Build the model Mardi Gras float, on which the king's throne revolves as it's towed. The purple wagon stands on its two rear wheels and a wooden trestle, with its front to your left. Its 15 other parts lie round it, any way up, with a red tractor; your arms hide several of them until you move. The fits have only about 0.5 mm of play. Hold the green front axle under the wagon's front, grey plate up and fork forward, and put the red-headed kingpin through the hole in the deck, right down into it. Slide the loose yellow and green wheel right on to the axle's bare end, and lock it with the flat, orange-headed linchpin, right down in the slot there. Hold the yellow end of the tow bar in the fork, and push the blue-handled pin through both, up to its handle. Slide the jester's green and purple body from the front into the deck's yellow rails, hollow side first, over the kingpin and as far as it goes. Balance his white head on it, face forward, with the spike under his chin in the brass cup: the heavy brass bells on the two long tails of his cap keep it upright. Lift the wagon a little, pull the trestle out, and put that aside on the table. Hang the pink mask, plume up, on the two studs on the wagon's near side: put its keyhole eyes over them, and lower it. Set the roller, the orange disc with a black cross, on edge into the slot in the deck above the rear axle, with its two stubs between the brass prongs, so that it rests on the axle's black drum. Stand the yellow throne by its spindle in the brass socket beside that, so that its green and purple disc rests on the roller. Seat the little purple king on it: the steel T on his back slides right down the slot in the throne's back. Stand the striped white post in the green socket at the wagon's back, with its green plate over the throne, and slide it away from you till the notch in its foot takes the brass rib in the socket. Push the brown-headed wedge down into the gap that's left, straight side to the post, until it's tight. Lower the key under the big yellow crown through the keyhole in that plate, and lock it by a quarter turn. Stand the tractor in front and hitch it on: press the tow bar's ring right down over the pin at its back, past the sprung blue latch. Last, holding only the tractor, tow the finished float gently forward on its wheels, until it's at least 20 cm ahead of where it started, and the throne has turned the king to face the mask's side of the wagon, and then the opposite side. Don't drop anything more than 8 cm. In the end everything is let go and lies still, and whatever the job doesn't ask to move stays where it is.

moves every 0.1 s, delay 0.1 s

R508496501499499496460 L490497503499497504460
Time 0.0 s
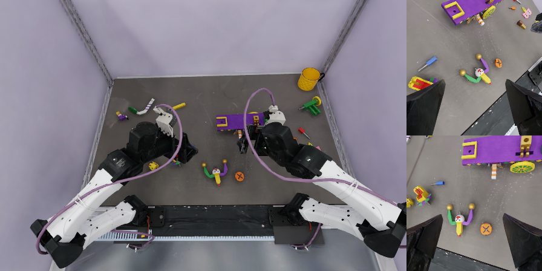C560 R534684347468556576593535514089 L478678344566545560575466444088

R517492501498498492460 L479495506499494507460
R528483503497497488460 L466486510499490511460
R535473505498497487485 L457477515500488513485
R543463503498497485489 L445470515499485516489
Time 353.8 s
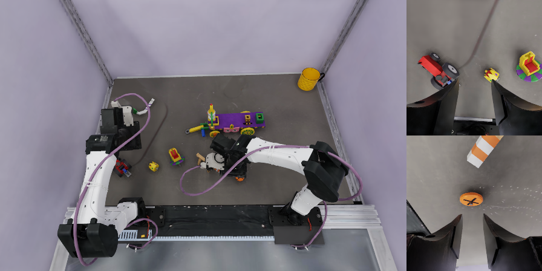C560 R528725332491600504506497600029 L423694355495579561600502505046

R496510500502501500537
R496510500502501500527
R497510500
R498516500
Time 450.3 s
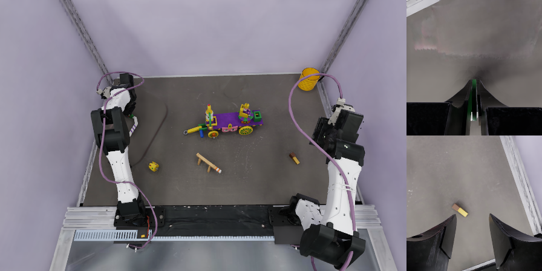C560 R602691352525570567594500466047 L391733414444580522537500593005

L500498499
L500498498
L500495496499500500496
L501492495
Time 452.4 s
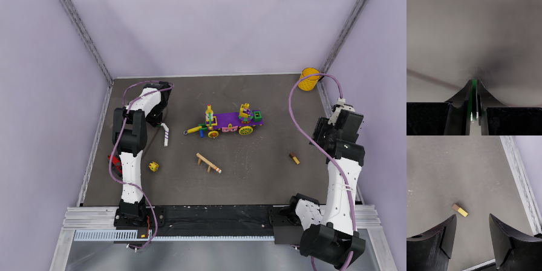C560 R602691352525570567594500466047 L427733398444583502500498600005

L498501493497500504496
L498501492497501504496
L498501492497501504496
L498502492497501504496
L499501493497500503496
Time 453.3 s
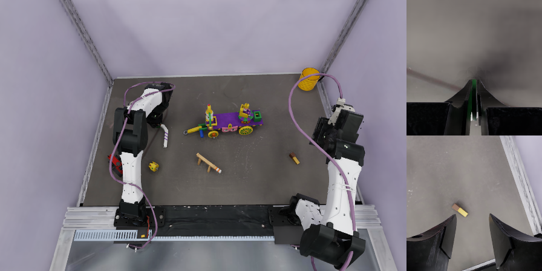C560 R602691352525570567594500466047 L427733396441580501500499600005

L500502499
hold
hold
hold
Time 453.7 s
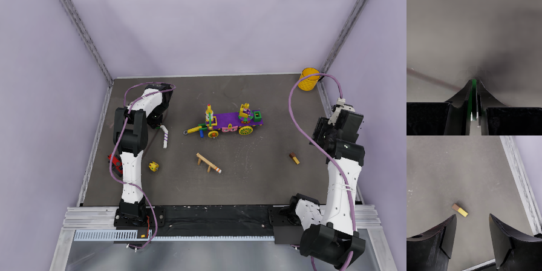C560 R602691352525570567594500466047 L427733396440580499500501600005

R499496499 L500500499500500500514
R498492499501499500500 L500499498500500500514
R498485498503499499500 L500499498500500500513
R498480497505499499500
R497471496507499498500
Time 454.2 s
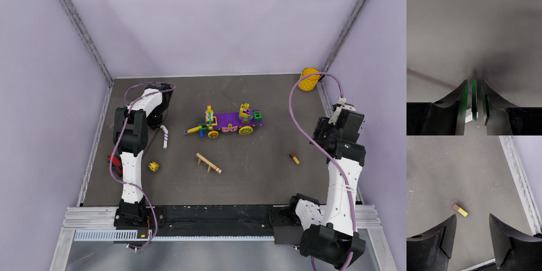C560 R602689352525569568594500466047 L427733396440580499500501600018

R497466495508499498500
R496454495511499496500 L500499498
R495446494513499496500 L500498498
R495442493514499495500 L502494498500500500500
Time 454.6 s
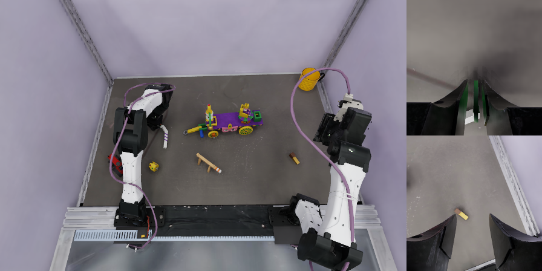C560 R602680352527562573594500465047 L427733395440580499500502600018

R495440493515499495500 L504490498
R496452494512499496500 L507485499500499500500
R497463495510499497500 L509481500
R497476496506499499500 L511476502
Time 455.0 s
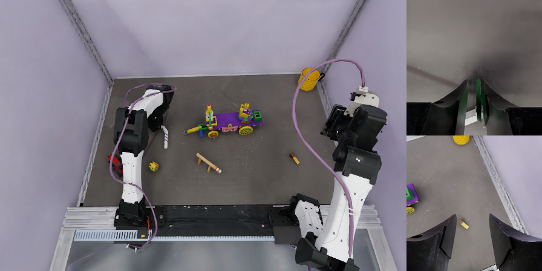C560 R601659350531545583594500465047 L427733393440580497500504600018

R497482497505499499500 L512474502501499500500
R497489499 L513472501
R498496500 L515470501500500500500
R498498501 L510468501500502501500
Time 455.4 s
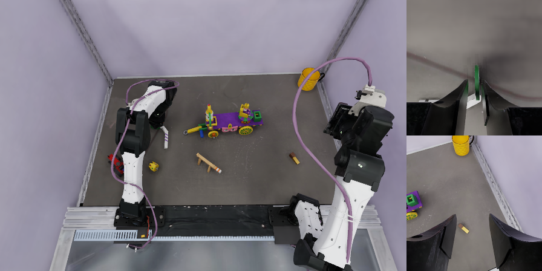C560 R601654349533540586594500465047 L431726394439579498500503600018

R498498501 L505466501501504501500
R497498501 L488463500502506503500
R498498501 L473458501504507505500
R498499501 L458445497507509507500
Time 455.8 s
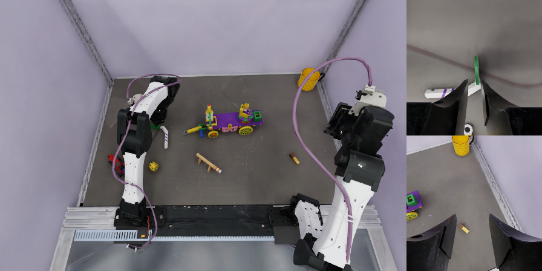C560 R601654349532540586594500465047 L433720394438578500503503600018

R498499500 L446437492508509509500
R499499500 L436435485508508511500
L434435482508508513500
L436440475506508515500
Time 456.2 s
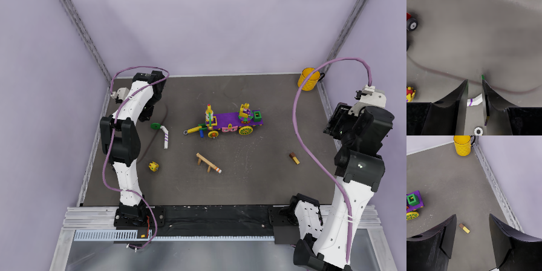C560 R601654349531540586594500466047 L419703389433574508510498600018

L438442470505507517500
L442444465503508516500
L446444462501509516500
L464441475499520511500
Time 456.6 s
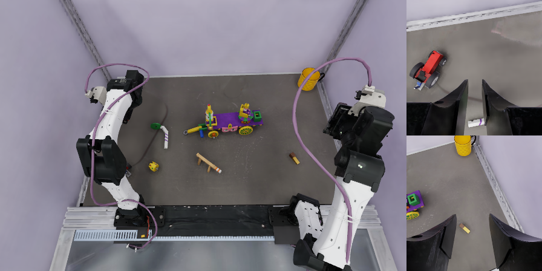C560 R601654349531539586594500466047 L402687377425564514516497599018

L481438489497530508500
L507440515496542504500
L525444534496549500500
L537444548498553500500
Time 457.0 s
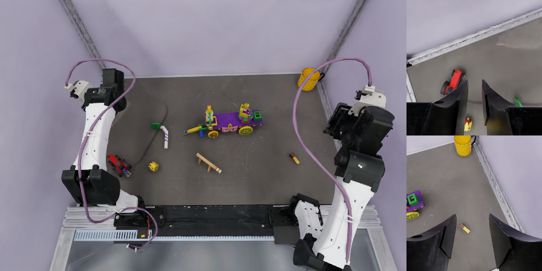C560 R601654349531539586594500466047 L396670370425560530539503592018

L542445551500555502500
L546446550501556506500
L547446548503556509500
L535458538505542508500
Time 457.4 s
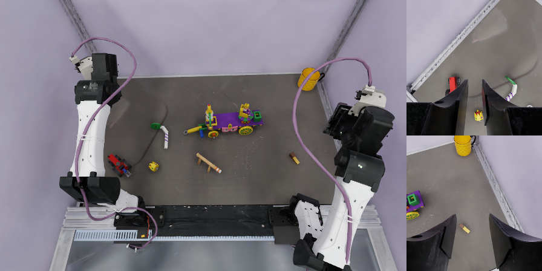C560 R601654349531539586594500466047 L405656380445561558576507565018

L524470529506528505500
L514482521506516502500
L509484518506510500500
L508484517508508499500
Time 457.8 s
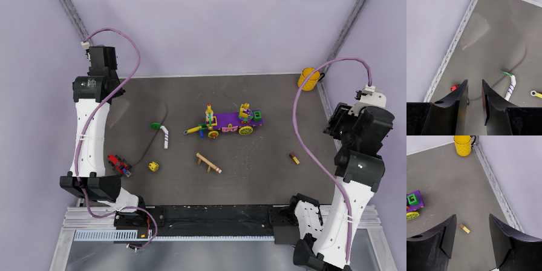C560 R601654349531539586594500466047 L411651384458560568589513544018

L507483517508506499500
L506485514508505499500
L504487511507503499500
L502492508505501499500
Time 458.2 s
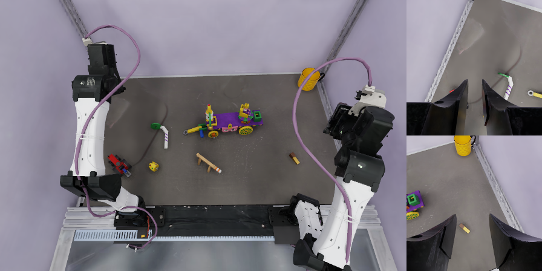C560 R601654349531539586594500466047 L412648387462557572591511540018

L500496504
L499498501
hold
hold
